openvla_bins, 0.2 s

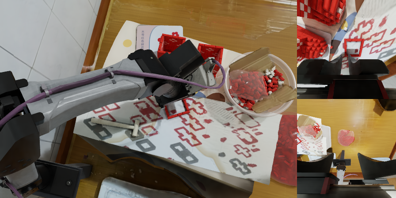R 545 27 272, 20 -23 95, 97 17 -16, 87. L 60 -5 632, 38 15 91, 28 92 -27, 19. Camera 639, -9 -25 -96

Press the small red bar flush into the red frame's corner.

128 128 128 128 128 128 255 129 122 109 135 137 125 101
